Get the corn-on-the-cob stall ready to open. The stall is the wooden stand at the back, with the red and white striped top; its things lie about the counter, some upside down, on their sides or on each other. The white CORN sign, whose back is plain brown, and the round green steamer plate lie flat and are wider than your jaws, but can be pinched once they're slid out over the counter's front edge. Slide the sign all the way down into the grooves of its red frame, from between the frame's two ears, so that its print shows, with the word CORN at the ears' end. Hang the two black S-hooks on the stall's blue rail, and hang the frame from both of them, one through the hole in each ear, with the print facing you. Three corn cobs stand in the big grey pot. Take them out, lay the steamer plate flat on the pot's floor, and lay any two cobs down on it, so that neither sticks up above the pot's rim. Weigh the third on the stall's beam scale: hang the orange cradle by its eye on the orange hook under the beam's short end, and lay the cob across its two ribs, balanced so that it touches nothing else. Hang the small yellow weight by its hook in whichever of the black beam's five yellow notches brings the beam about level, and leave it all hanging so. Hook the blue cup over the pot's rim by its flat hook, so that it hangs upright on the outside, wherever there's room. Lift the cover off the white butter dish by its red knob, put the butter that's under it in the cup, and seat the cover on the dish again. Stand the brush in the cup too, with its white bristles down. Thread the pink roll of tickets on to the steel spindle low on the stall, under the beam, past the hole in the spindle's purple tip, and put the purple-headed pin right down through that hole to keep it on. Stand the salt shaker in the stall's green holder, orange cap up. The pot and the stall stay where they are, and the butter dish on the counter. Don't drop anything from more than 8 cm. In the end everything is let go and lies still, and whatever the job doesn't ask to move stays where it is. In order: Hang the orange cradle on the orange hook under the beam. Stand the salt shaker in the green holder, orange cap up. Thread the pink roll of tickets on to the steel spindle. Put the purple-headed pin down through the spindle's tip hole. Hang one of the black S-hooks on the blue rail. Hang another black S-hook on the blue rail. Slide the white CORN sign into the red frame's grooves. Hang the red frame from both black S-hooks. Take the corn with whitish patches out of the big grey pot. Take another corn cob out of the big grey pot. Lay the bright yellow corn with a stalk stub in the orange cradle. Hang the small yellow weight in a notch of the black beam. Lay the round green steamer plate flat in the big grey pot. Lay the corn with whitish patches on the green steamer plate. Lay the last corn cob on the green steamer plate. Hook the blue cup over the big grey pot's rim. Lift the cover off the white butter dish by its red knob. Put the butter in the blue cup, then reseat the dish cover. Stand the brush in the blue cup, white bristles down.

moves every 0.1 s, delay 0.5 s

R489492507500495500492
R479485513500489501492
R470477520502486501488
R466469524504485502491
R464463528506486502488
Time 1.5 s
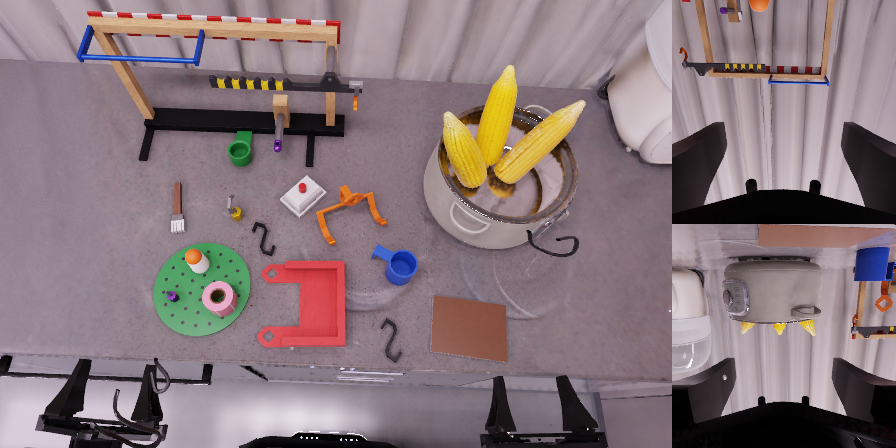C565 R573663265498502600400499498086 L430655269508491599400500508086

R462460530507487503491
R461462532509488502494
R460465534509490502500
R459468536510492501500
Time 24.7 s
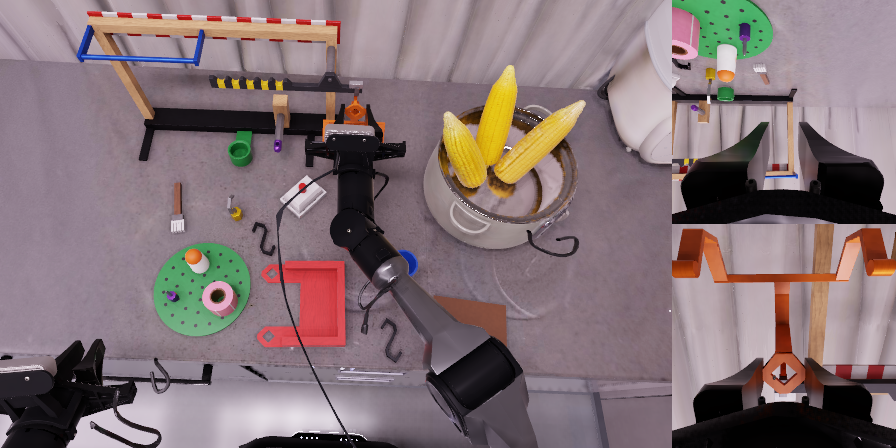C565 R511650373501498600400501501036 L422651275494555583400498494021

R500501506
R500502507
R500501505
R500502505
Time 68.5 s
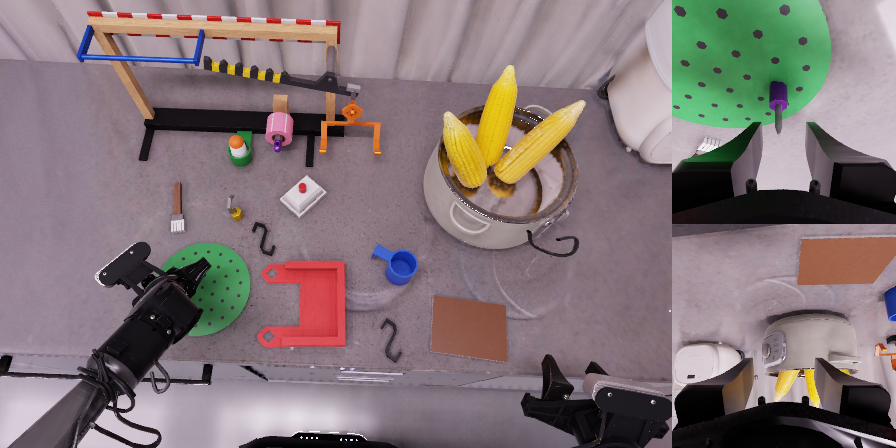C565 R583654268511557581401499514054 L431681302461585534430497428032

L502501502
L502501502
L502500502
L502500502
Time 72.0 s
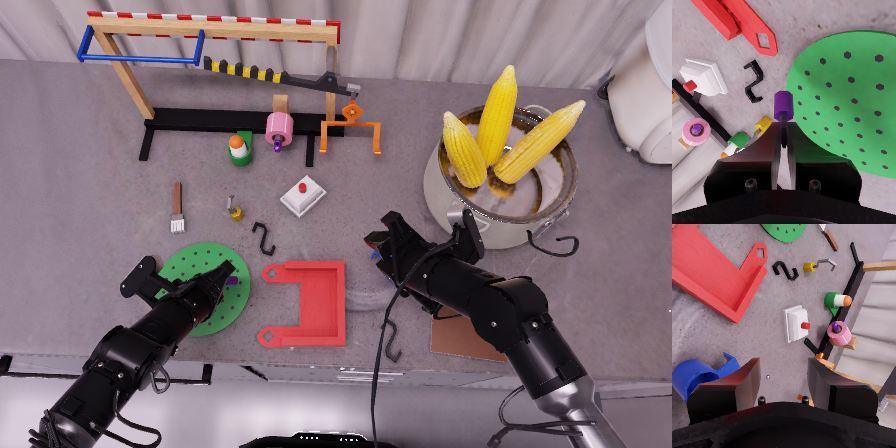C565 R514651308450568553459427555042 L458671306522571567433561457005

R494477493503500504500 L524464508531493479496
R499474494505500503500 L512463505529492483496
R500473493505499503500 L503463504526491486496
R502475493506499502500 L496466504520492489496
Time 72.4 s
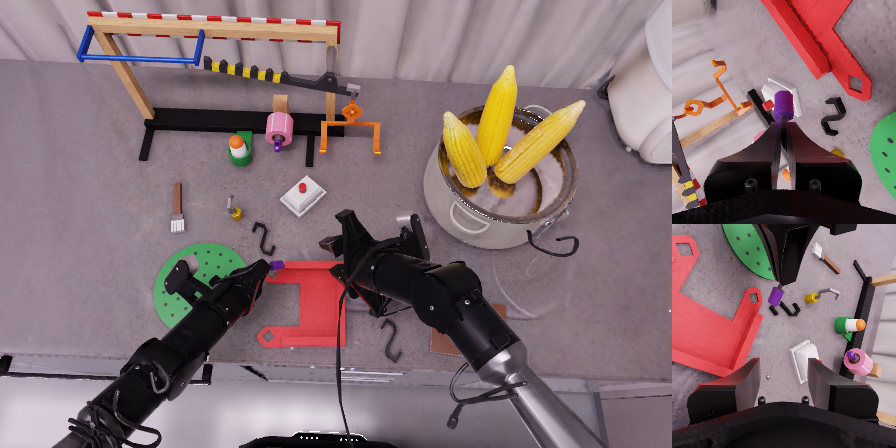C565 R498658308445571544468433567042 L477668310542547578446582480005

R502475493506498502500 L494468504515494492496
R502478493505499502500 L493470504512495493496
R502484495504499501500 L494471503511495494496
R501492497 L494471503511495493496
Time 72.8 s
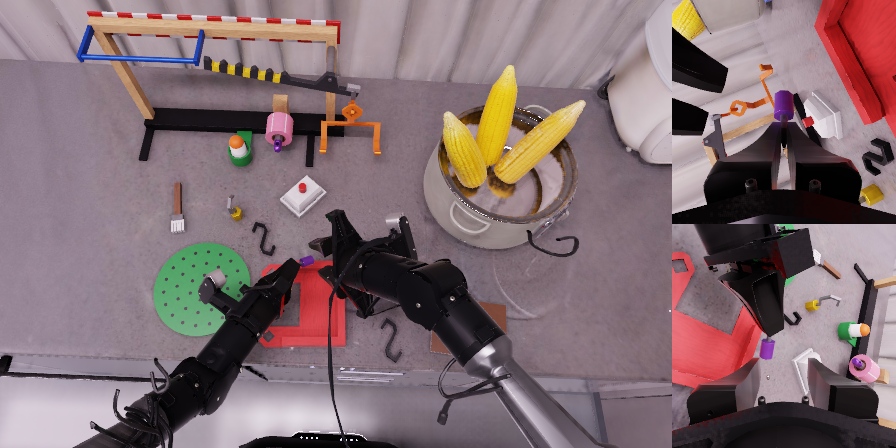C565 R495659308444571543471435570042 L487666310547523585460591497005

R501499499 L494472503511496494496
L494474504510496494496
L495479502508498496496
L497484501506498497496
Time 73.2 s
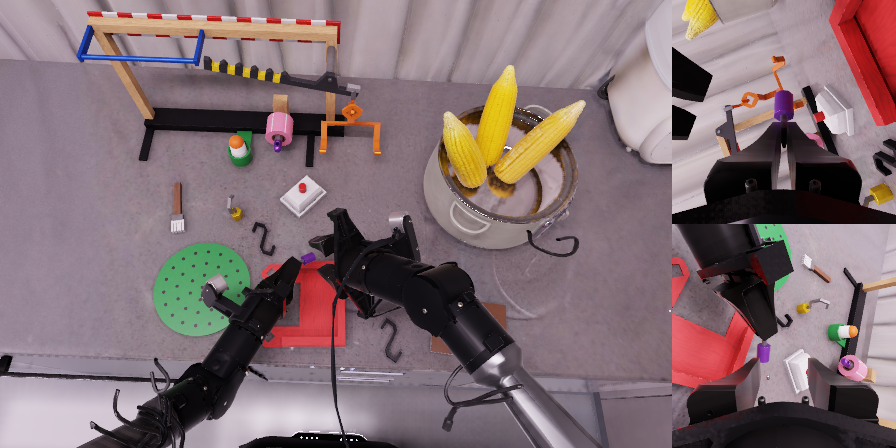C565 R495654307443568546472432567042 L487665311545517588462593502005

L498488501504499498496
L499492500
L500496500
L500498500
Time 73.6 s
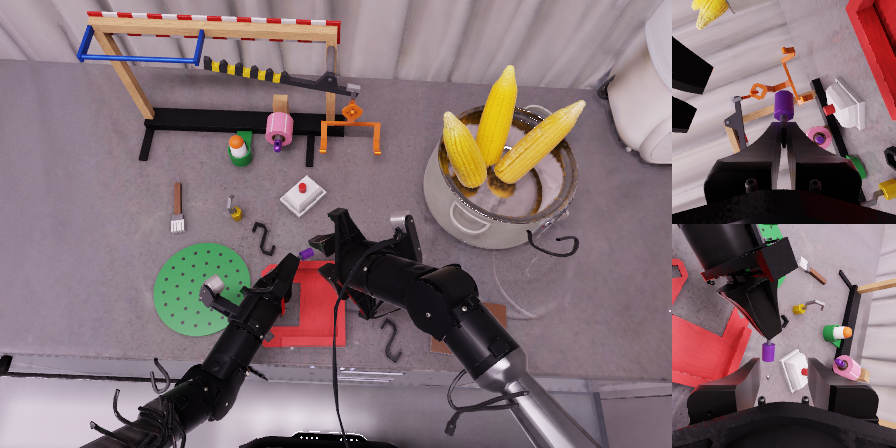C565 R495653306442567546472431566042 L486662311543511590465594505005

hold
hold
hold
R494508503
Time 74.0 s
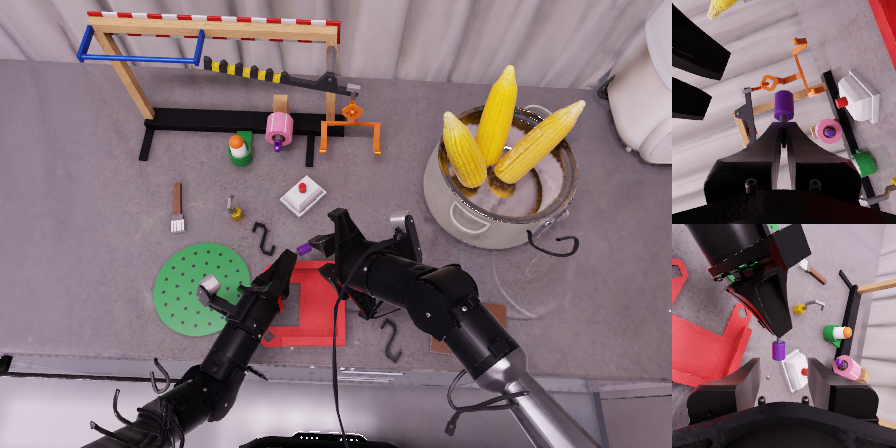C565 R495653306443568546472431566042 L485659312542507591467594508005

R490514506498501500500
R487517508
R488516509
R490510510
R491506509
R491503509500502503500
R491502508500501503500
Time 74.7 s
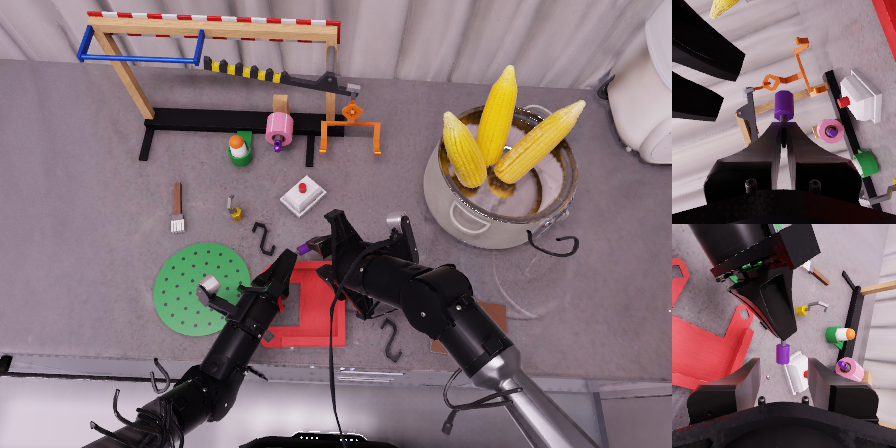C565 R494656307443569545471432567042 L486658311542506590467594509005

R492501507
R492501506
R492501506
R493499505
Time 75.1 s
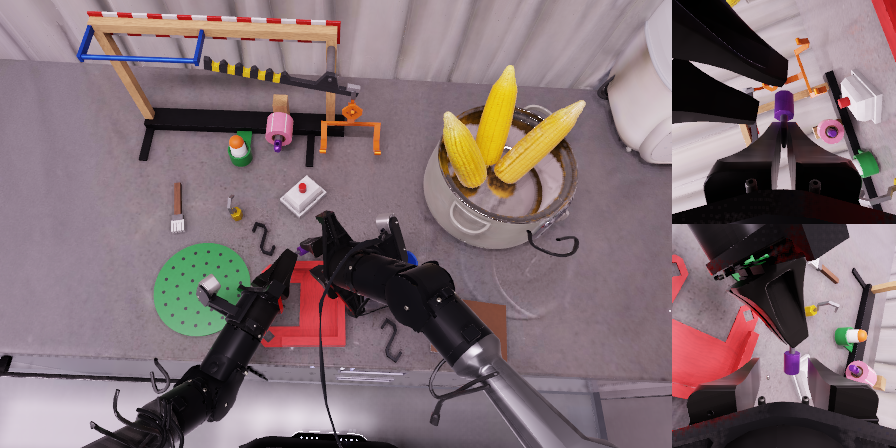C565 R492661309444570544470433568042 L486658311542506590467594509005

R495497504
R496495503
R497494503
R497494503
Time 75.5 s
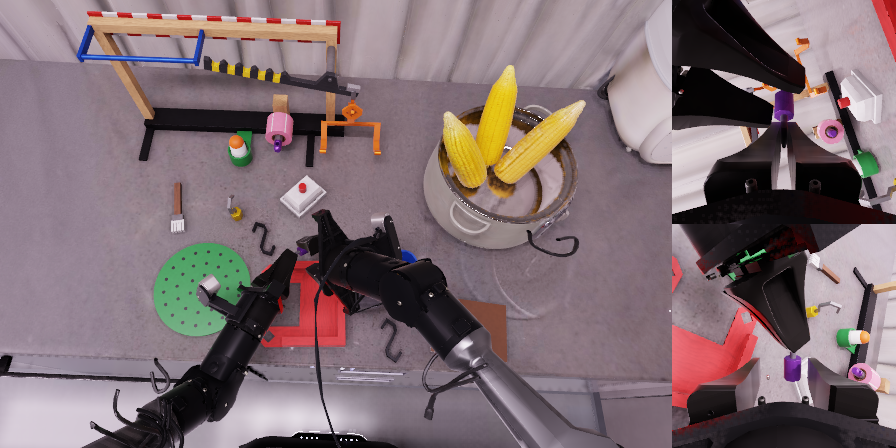C565 R490663310443570544471433568042 L486658311542506590467594509005

R497495503
R497496502501501501460
R498498501501501501460
R499499501500501501474
R500501500500500500486
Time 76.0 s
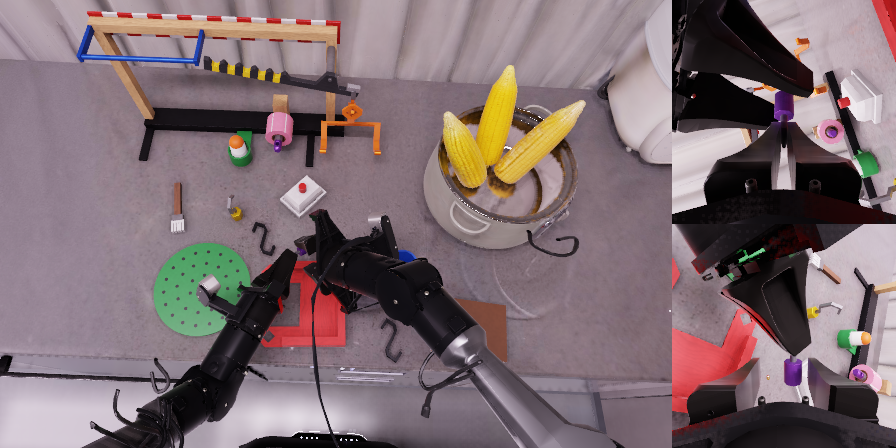C565 R489664311443570544471433568042 L486658311542506590467594509005

R500501500500500500486
R501501500500500500486
R500500500
hold
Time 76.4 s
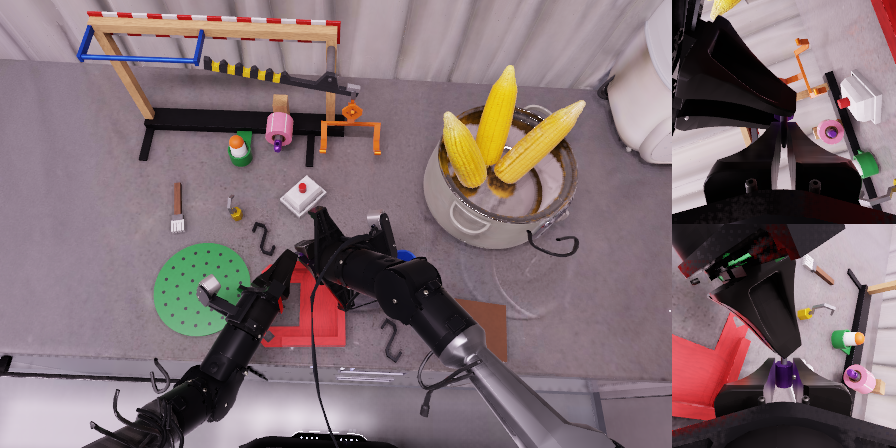C565 R488663311442568545473432568015 L486658311542506590467594509005

hold
hold
L500500500500500500516
L500500500500500500516
L500500500500500500511
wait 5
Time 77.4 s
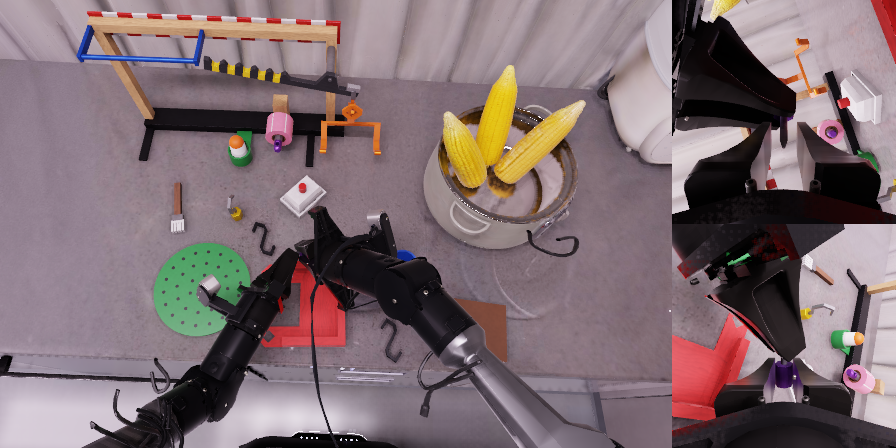C565 R488663311442568546473432568015 L486658311542506590467594509019

L497500494
L495500487
L491501481
L489502476
L488502477499500502500
L486502480499499504500
R490495514510494498490 L478498489498499513500
R478490528520489497490 L470498496496500522500
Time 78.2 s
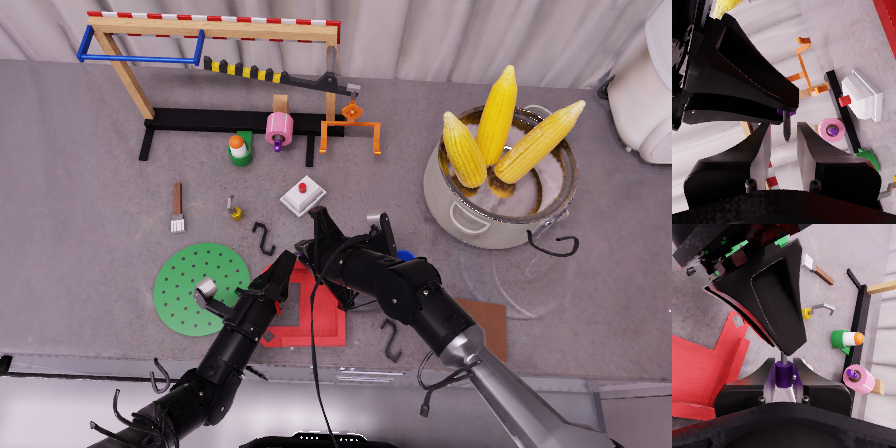C565 R488663311442568546473432568015 L485657309543506590468594509019

R469480543533485496490 L461499499495500530500
R466472551541483495490 L458499499495501535500
R468468554545485492490 L454498495496501538500
R471467555547487490490 L451499491495501539500
